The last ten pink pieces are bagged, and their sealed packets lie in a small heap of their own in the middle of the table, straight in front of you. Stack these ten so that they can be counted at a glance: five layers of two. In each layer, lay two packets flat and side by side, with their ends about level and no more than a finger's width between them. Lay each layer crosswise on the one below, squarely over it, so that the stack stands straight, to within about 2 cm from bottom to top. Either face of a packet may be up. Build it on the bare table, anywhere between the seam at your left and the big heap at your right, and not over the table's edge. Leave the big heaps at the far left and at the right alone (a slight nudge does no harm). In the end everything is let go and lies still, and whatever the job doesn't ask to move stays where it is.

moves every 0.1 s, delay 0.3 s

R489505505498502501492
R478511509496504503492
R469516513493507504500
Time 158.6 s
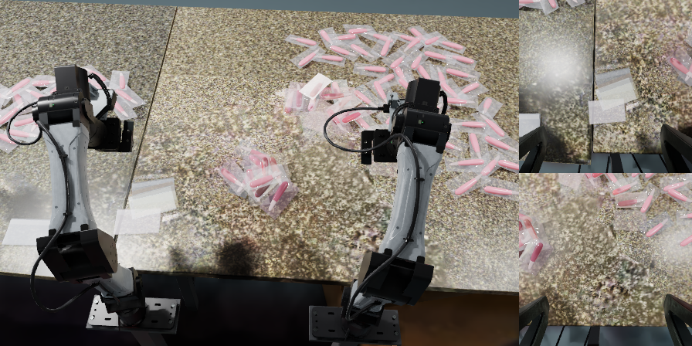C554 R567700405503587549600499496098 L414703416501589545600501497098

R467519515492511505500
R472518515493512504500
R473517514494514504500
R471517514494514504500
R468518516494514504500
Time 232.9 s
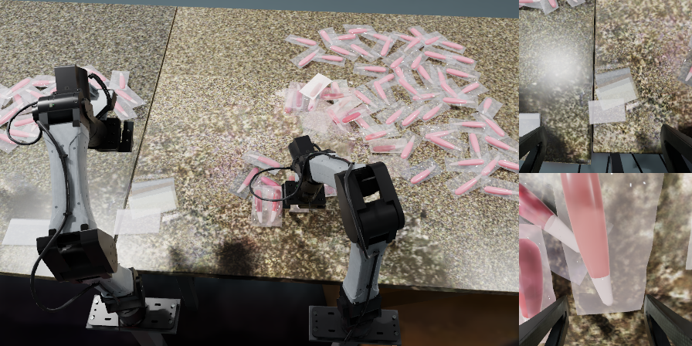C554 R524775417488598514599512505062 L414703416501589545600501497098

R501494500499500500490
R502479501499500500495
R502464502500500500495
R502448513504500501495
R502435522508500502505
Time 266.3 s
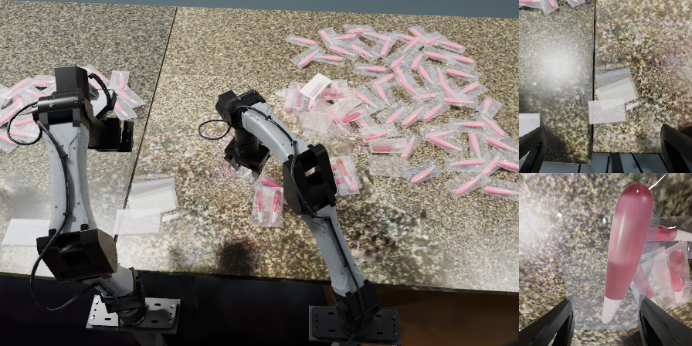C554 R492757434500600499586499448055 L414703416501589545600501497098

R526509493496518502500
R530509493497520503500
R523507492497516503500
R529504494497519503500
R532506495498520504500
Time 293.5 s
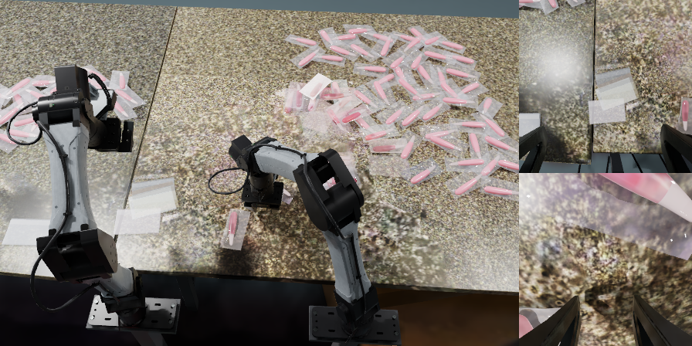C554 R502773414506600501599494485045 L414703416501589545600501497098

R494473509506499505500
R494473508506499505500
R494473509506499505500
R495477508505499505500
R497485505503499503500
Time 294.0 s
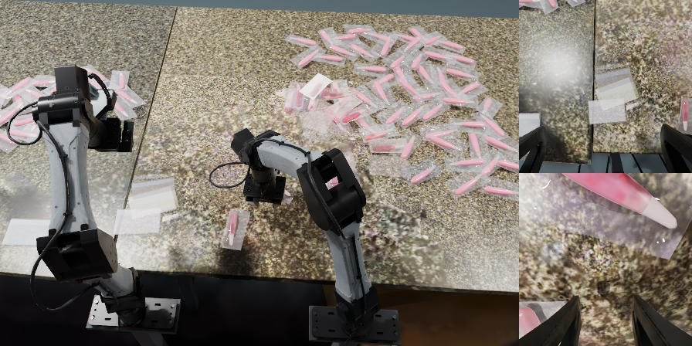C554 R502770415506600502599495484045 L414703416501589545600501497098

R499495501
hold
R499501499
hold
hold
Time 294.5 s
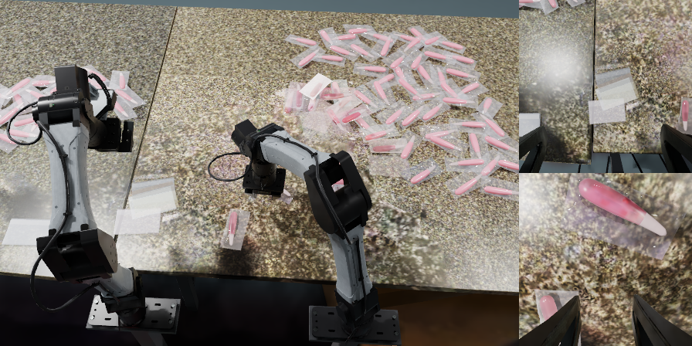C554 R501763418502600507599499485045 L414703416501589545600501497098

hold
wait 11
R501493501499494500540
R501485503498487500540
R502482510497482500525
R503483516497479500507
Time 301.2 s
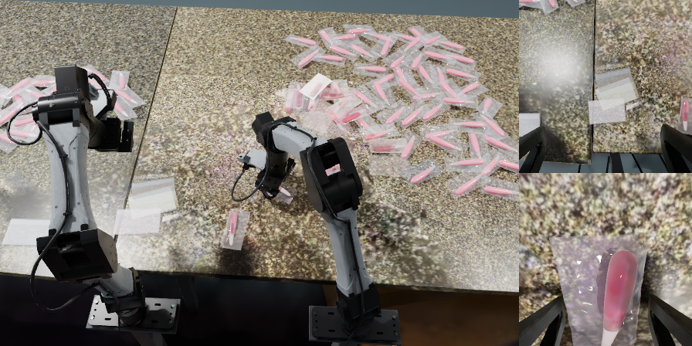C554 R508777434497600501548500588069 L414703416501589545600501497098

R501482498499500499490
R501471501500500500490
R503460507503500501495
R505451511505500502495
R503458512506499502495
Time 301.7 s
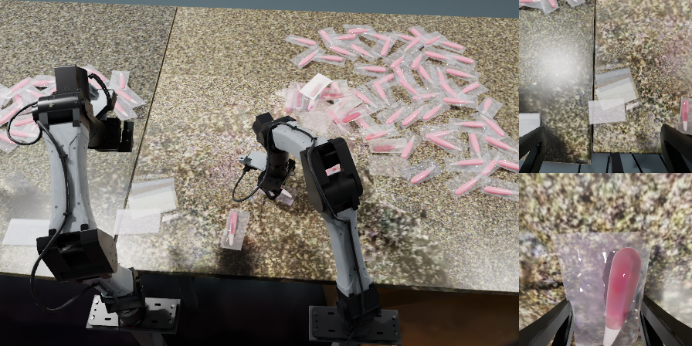C554 R509776430500600495547504588055 L414703416501589545600501497098

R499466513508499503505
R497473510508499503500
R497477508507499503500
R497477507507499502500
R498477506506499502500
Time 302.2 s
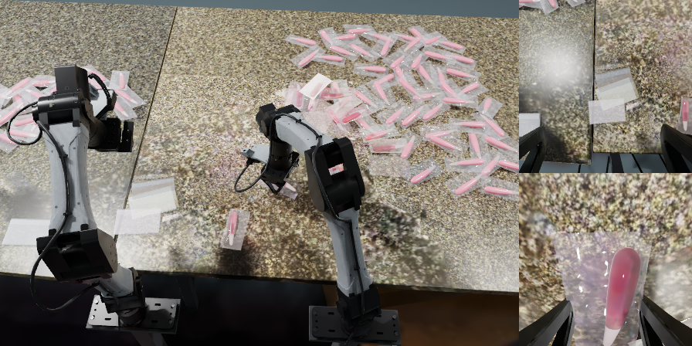C554 R511769431500600494548505588055 L414703416501589545600501497098

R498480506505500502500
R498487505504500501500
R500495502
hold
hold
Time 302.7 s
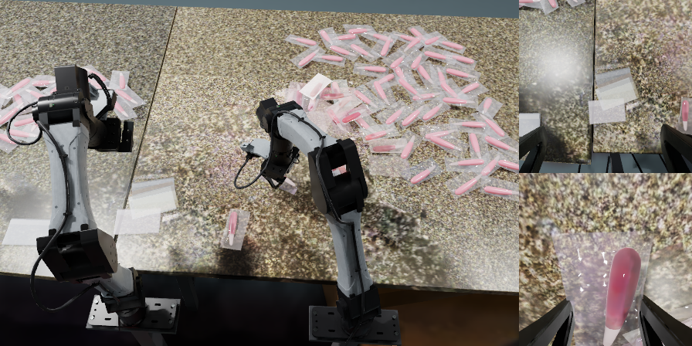C554 R511764433498600499547501588055 L414703416501589545600501497098

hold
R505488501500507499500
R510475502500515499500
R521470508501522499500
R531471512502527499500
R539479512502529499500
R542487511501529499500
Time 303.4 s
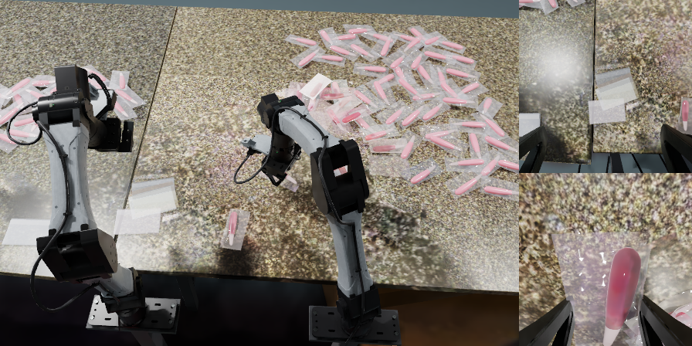C554 R513758433499600498555502584055 L414703416501589545600501497098

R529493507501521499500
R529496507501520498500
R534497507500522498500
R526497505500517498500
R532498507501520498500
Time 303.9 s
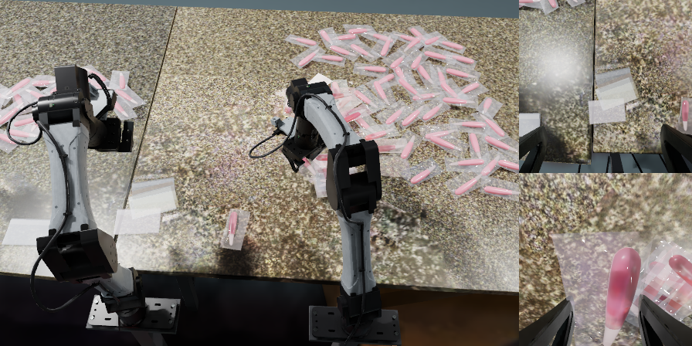C554 R527752436498600499577502564055 L414703416501589545600501497098

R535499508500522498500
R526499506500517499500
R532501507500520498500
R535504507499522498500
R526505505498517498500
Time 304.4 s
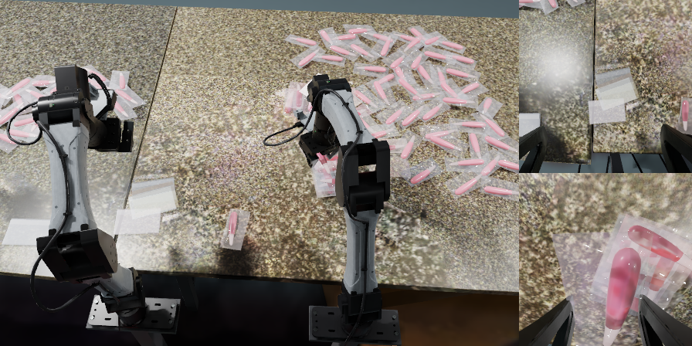C554 R539751439499600499590501544055 L414703416501589545600501497098

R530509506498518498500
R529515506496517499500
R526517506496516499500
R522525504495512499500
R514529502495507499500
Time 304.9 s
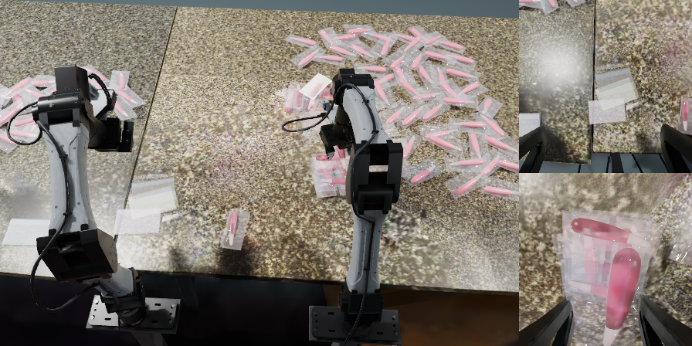C554 R551748441499600502597500523055 L414703416501589545600501497098

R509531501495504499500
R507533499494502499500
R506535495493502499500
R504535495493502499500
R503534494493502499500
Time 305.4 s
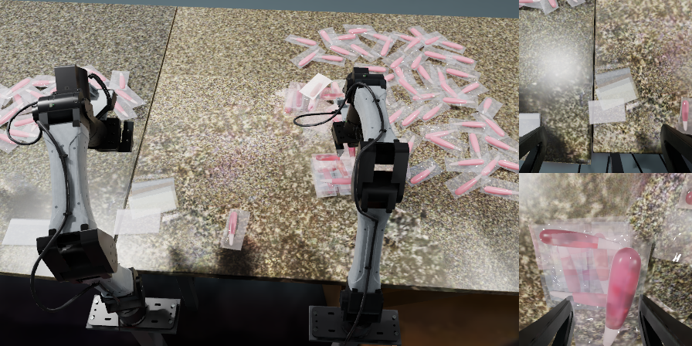C554 R558749443500600504599500512055 L414703416501589545600501497098

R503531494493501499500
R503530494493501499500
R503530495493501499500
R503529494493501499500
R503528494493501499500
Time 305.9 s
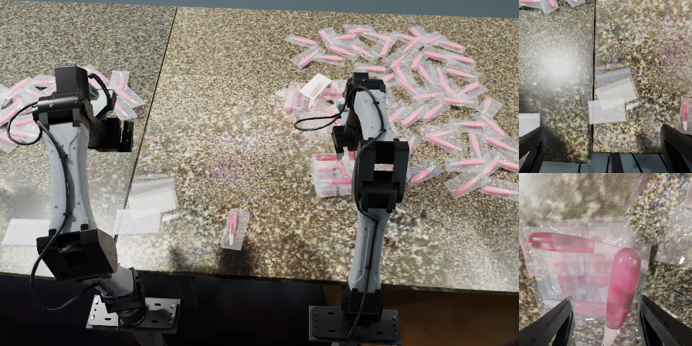C554 R558753443500600503599500512055 L414703416501589545600501497098

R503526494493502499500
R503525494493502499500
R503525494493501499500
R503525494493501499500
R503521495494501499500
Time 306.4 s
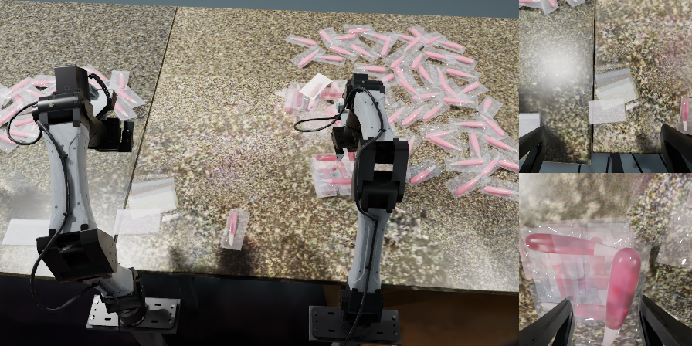C554 R558754443499600503599500512055 L414703416501589545600501497098

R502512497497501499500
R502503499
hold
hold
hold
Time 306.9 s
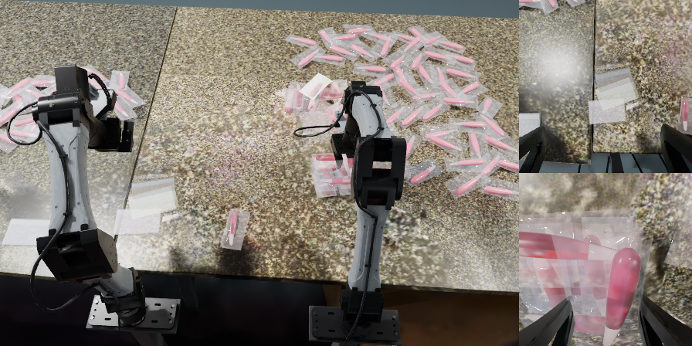C554 R559761442500600497599500512055 L414703416501589545600501497098

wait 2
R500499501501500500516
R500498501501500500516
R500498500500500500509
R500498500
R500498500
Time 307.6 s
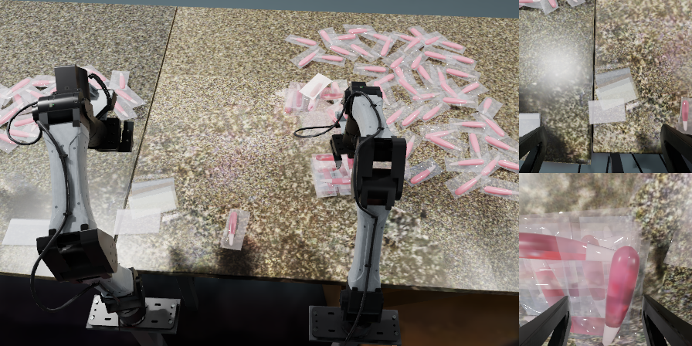C554 R559761442501600497599500511065 L414703416501589545600501497098

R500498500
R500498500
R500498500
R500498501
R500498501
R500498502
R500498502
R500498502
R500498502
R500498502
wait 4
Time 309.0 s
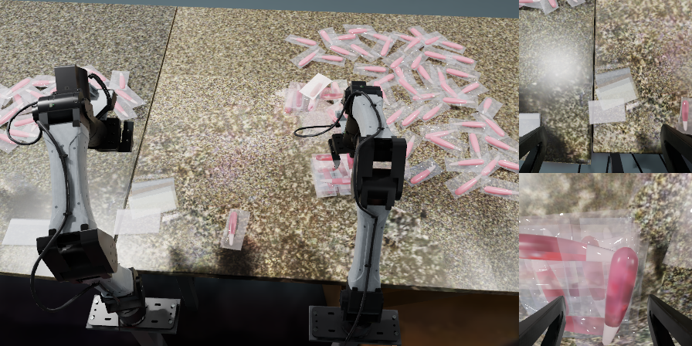C554 R559761442501600497599500511070 L414703416501589545600501497098

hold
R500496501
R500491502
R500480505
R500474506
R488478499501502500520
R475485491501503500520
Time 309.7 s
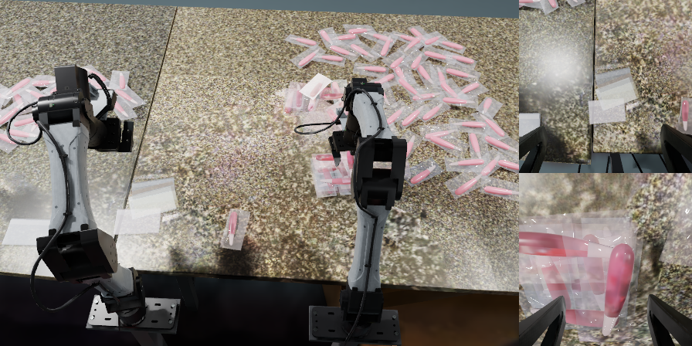C554 R559756442501600497599500511070 L414703416501589545600501497098

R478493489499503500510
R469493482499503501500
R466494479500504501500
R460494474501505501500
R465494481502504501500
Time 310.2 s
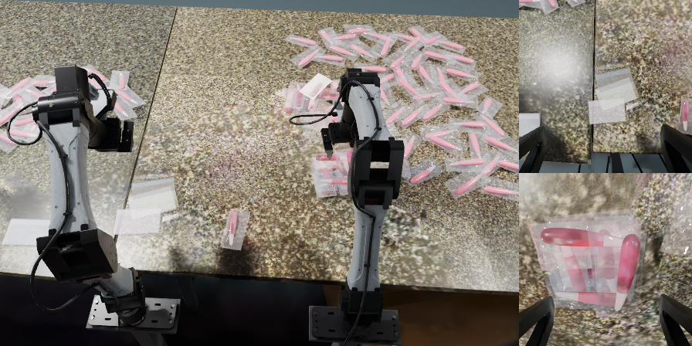C554 R555750442501600497600499508089 L414703416501589545600501497098

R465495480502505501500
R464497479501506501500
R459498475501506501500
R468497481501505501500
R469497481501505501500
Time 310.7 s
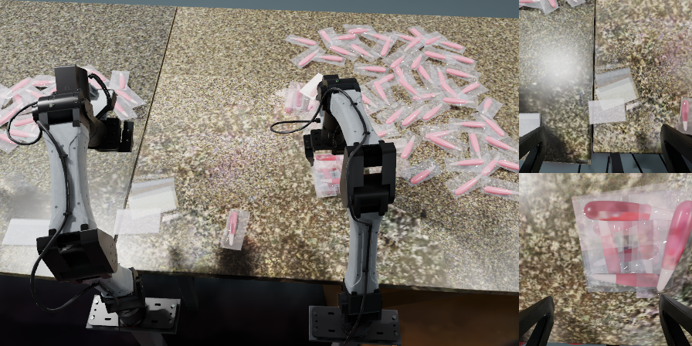C554 R541749434501600496600499503089 L414703416501589545600501497098

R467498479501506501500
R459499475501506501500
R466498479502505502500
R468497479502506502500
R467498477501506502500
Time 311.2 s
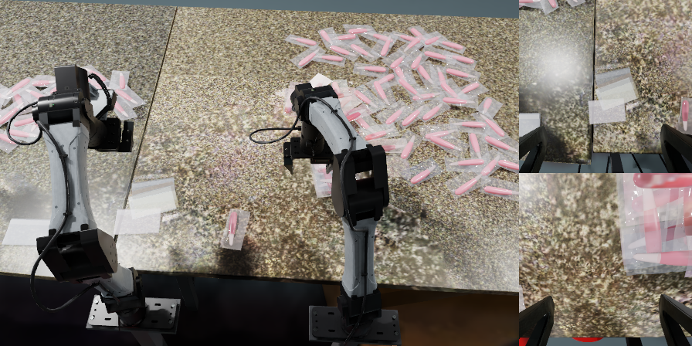C554 R528749428502600496600498499089 L414703416501589545600501497098

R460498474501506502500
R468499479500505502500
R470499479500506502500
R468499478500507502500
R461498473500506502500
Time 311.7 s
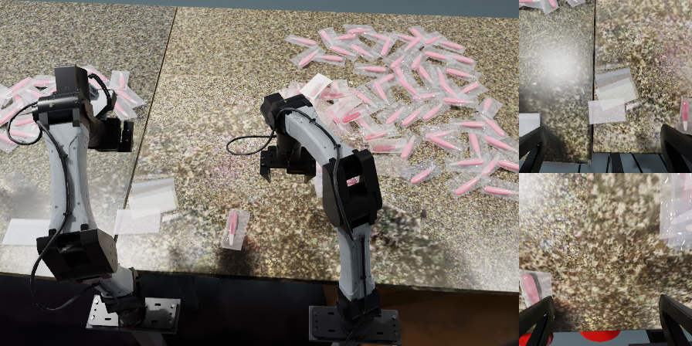C554 R514749420502600498600498494089 L414703416501589545600501497098

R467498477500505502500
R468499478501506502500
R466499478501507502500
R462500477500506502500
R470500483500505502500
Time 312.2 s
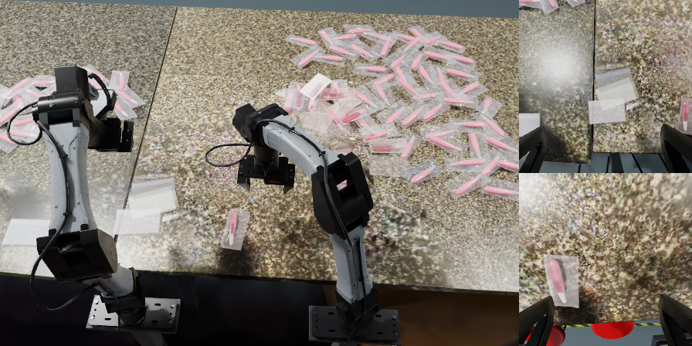C554 R502749413502600498599498489089 L414703416501589545600501497098

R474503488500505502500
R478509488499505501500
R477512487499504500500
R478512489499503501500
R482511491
